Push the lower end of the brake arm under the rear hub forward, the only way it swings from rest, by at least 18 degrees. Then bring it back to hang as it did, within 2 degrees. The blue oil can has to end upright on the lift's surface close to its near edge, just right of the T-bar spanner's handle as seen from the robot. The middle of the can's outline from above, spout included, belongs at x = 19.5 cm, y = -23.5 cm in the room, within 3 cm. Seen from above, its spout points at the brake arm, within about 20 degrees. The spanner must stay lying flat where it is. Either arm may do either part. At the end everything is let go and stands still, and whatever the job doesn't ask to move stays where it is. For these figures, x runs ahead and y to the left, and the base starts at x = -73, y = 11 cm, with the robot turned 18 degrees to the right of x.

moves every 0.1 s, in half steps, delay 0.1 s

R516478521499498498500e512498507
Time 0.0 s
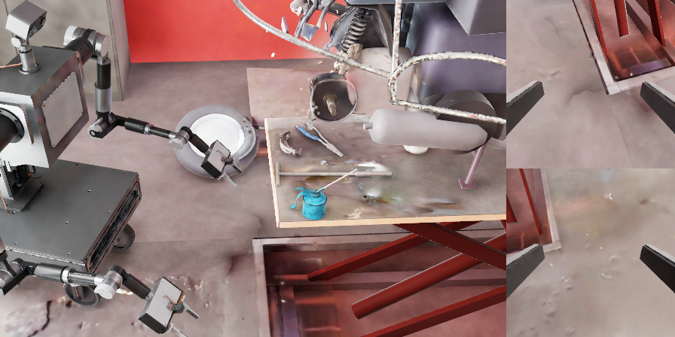C539 R451907562573565481475500403081e313872595 L485924769570569484476502403082e347875809 E500526

R553412566494494493500e547494520 L504498499
R590324627490492486500e590484542 L504498499
R602242669485492477500e622470560
R559330602491496484500e576478537
R538302608492500477500e582468542
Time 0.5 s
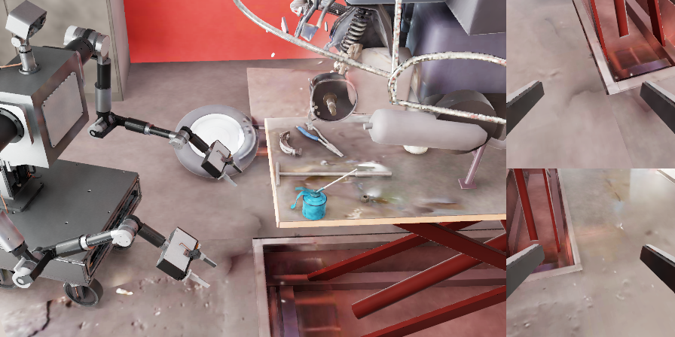C539 R469866593582555483482496402081e331867605 L485924770570569484476502403082e347875809 E500526

R515200651487506466500e616444564
R509288603493502473500e578460543
R480306586497504472500e567456542
R441252603500512463500e583438556
R429266600504508460500e574438553
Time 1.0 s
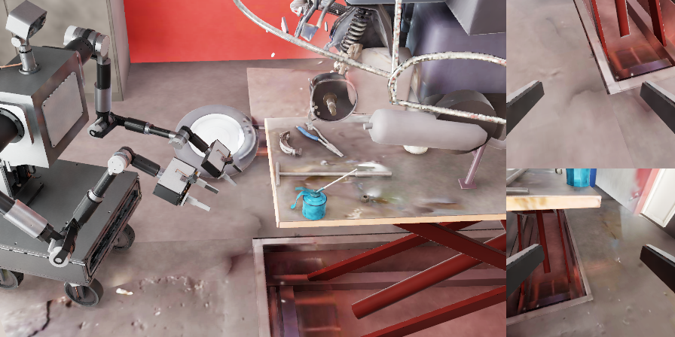C539 R464803623591530473473496404081e351857616 L485924769570569484476502403082e347875809 E500526

R449362555503504474500e544460532
R480448518501502489500e516484512
R496490501
R499498496
R500498494
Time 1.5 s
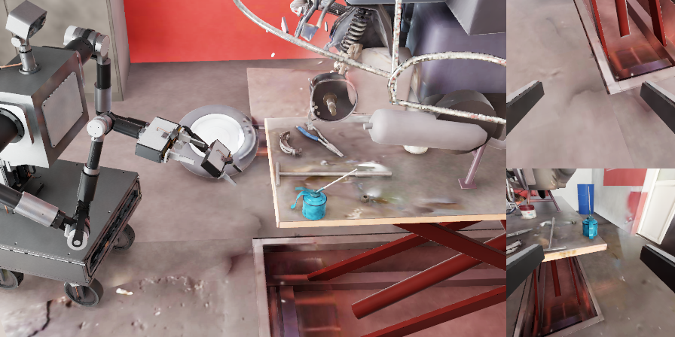C539 R458786631594520472471499404081e360849623 L485924770570569484476502403082e347875809 E500526

R500498494
R500498494
R501498496
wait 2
B505498505
B510497510
B514496515
B517495517
B518494519
B518494520
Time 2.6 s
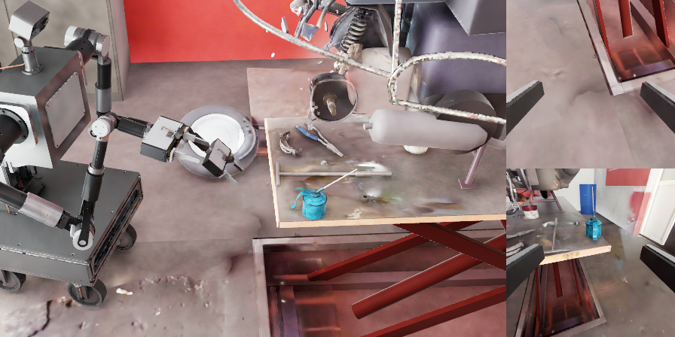C539 R463786633594520474474500403081e365849622 L486924773571569486479502402082e347875808 E500526

B518494520
B518494520
B518494520
B518494520
B519494520
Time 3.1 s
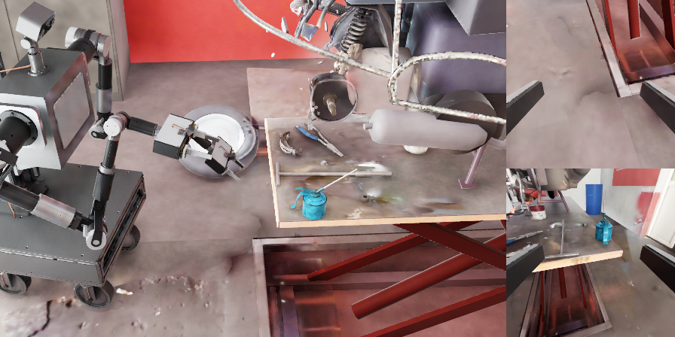C539 R472786638596520479478500402081e374849622 L488924779571569490484502401082e347875807 E500526

B519494520
B519494520
B518494520
B518494520
B518494521
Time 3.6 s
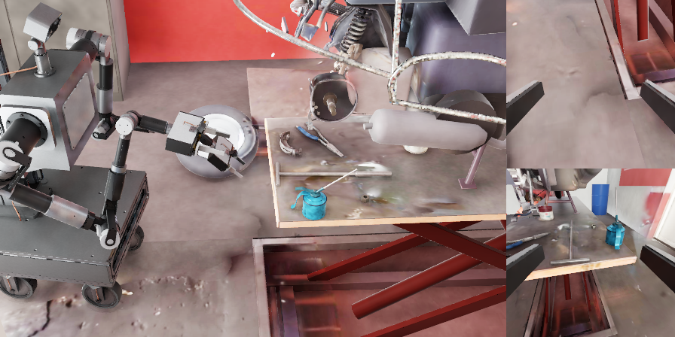C539 R479786642596520483483500402081e382849623 L490924784572569493488502401082e348875806 E500526

B518494521
B518494521
B518494520
B518494520
B518494520
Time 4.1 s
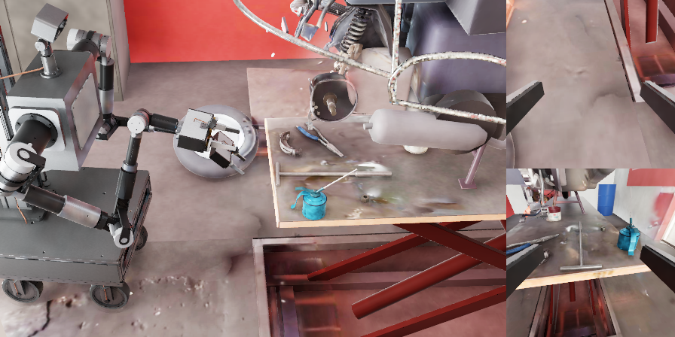C539 R488786649597520488488500401081e393849624 L491924791572569497494502400082e348875805 E500526

B518494520
B518494520
B518494520
B518494520
B518494520
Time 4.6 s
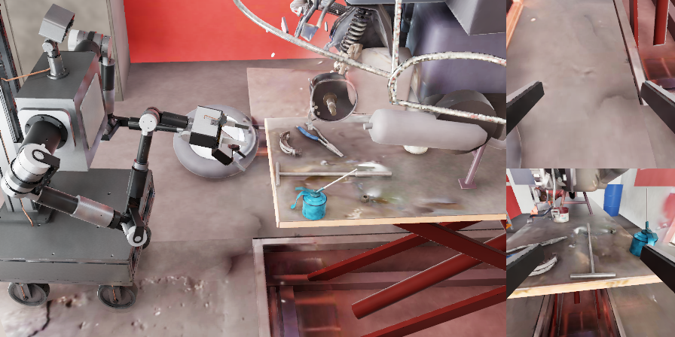C539 R496786655598520493493500400081e402849625 L492924797572569500498502400082e348875804 E500526

B518494521
B518494521
B518494520
B518494520
B518494520
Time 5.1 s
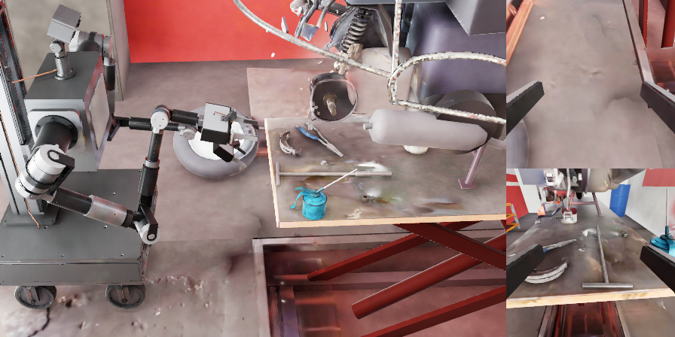C539 R504786661598520498498500400081e411849627 L493924803572569504503502400082e349875803 E500526

B518494520
B518494520
B518494520
B518494520
B518494521
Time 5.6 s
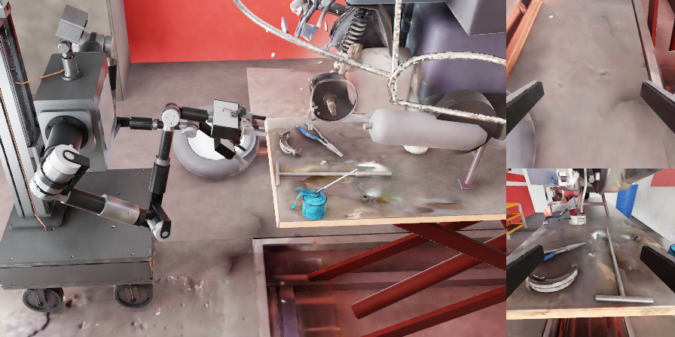C539 R510786667598520502502500400081e419849629 L493924808572569507508502400082e349875802 E500526

B518494520
B513495515
B509497509
B505498505
hold
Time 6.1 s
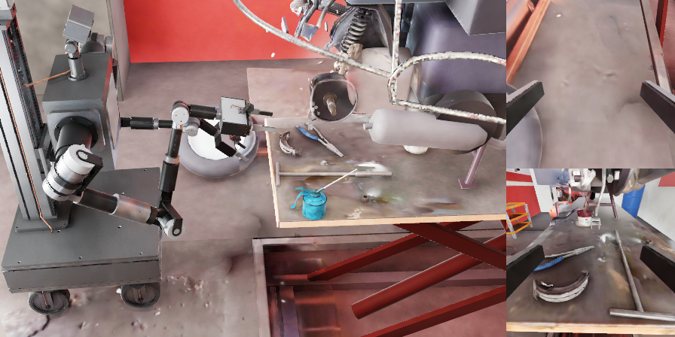C539 R516786673598520506506500400081e427849631 L493924813572569510512502401082e350875801 E500526

hold
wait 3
R532506501e509496493
R602518500e528486479
R647530492e541478468
R620528485e535482473
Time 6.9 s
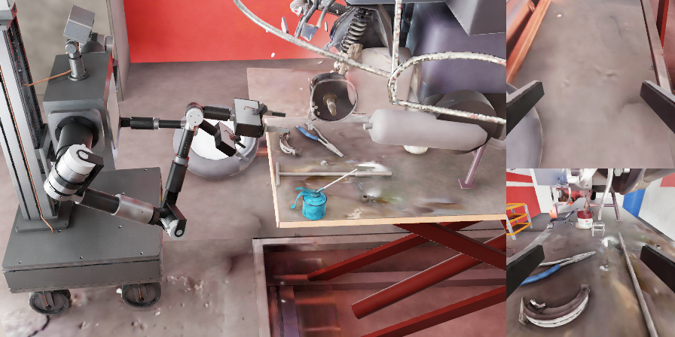C539 R535789673598520506506500400081e430848629 L493924813572569510512502401082e350875801 E500526

R549514489e515492487
R509502495
hold
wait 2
R510500505500500500495
R521500510500500500495
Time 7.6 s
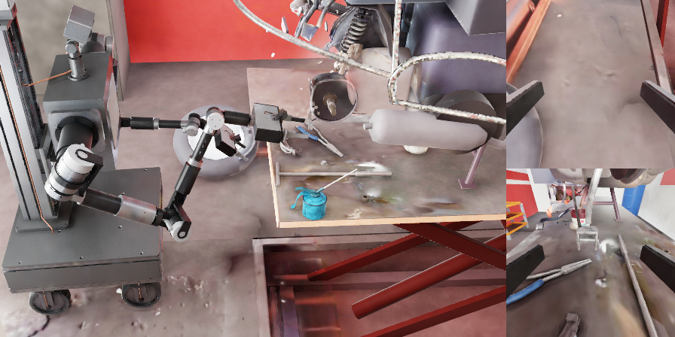C539 R543791671598521505505500400078e434846625 L493924813572569510512502401082e350875801 E500526

R524502506500500500489
R522502502500500500489
R522504502500500500489e518490484
R514502501500500500489e516492483
R504500498500500500489
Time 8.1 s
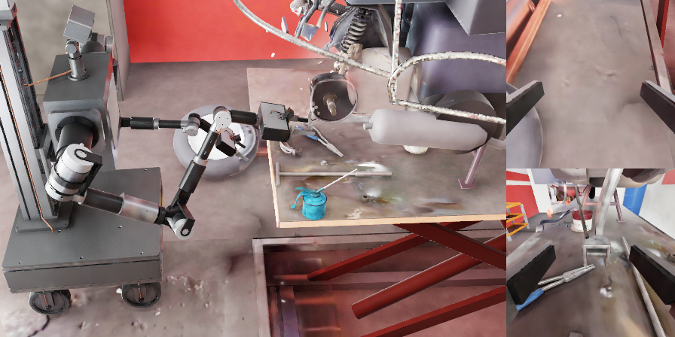C539 R548791673598521506506500400059e437844625 L493924813572569510512502401082e350875801 E500526

R500500498500500500489
R500500498500500500489
R500500500500500500489
R500500500500500500489
R500500500500500500489
